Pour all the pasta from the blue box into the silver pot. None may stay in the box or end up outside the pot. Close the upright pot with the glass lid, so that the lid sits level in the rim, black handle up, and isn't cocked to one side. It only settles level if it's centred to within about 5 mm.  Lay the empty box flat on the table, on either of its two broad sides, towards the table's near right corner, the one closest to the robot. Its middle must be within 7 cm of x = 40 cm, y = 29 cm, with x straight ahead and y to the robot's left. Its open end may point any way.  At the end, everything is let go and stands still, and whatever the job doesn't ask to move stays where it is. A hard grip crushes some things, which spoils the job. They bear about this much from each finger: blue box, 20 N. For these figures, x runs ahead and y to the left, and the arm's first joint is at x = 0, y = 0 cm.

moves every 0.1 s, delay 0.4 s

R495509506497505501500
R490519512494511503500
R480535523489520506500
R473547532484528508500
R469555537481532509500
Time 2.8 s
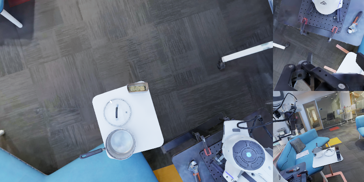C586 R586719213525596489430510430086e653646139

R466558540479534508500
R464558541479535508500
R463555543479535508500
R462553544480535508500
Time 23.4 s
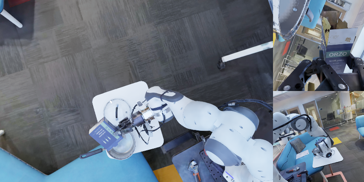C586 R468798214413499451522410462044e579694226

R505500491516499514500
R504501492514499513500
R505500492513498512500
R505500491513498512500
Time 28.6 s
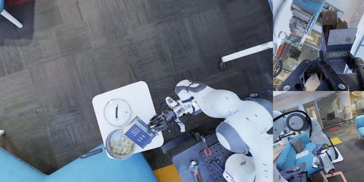C586 R514808218416497446524408468044e593694236

R533523510484501490500
R529529510485501491500
R527535509485501491500
R518527506489501494500
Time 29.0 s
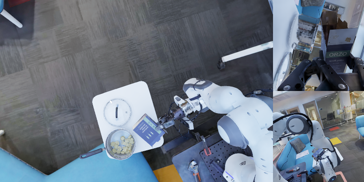C586 R526815220416500446512402482044e596698240

R510528504492501496500
R503528503494501498500
R499528503495500499500
R498526502496500499500
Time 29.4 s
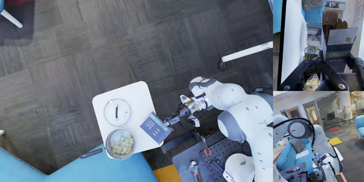C586 R535824222415501447502400494044e599705242

R498523502497500499500
R498518502
R497514502
R497511502
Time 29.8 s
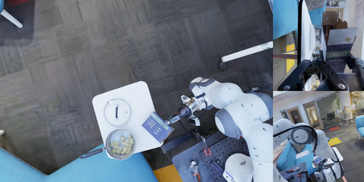C586 R536832223415501447500400498044e599712244

R496510502
R496509501
R496509500
R496507500
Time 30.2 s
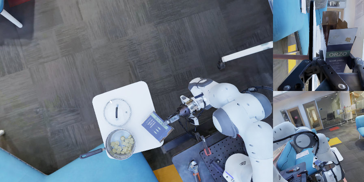C586 R536838223415501447500400498044e599718244

R496505500
R497502501
R497500501
R497499501
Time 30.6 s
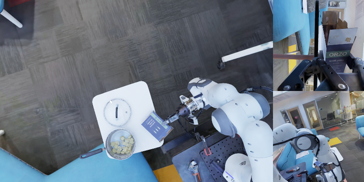C586 R536840223415501447500400498044e599721244

R497499501
R498499501
hold
hold
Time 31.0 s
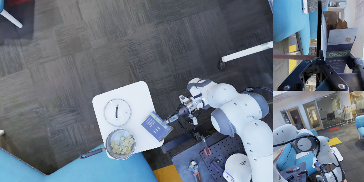C586 R536841223416501446500400498044e599722244

hold
hold
hold
hold
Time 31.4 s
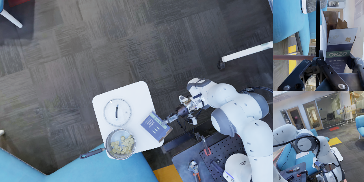C586 R535841223415500447500400500044e599722244

hold
hold
hold
hold
